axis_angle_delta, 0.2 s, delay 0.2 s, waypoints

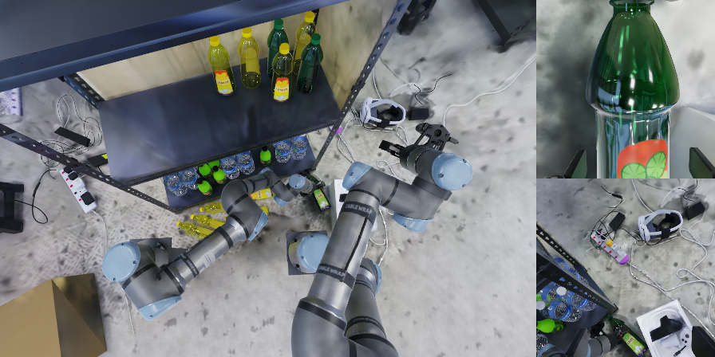R 302 -578 840, 48 -8 -87, -41 -90 -14, 87. L 351 -456 54, 0 -48 -88, 33 -82 46, 87. Camera 3 -151 1677, 26 -1 -97, -4 -100 0

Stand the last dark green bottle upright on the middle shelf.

right position: -0.1 0.0 0.0; rotation: 0.83 0.04 0.55 0.4
left position: -0.2 -1.0 -1.8; rotation: -0.45 -0.48 -0.75 0.1; gripper: 8.8
